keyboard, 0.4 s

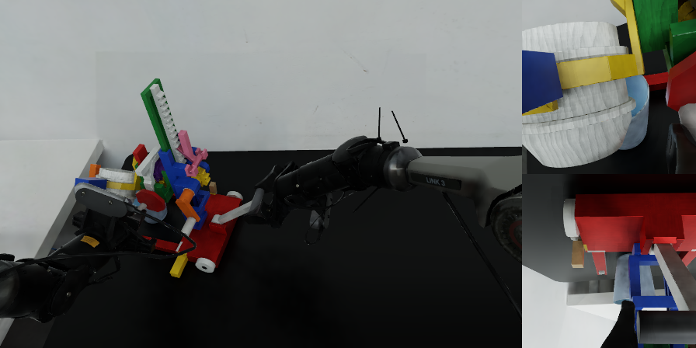R -30 496 383, -74 64 20, -27 -2 -96, 68. L -256 489 359, 16 49 86, 93 22 -30, 12. Camera 635, -3 73 68, 100 4 0

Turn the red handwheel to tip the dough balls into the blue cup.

R> a1 x41 L> d2 f8 s5 k2 x4
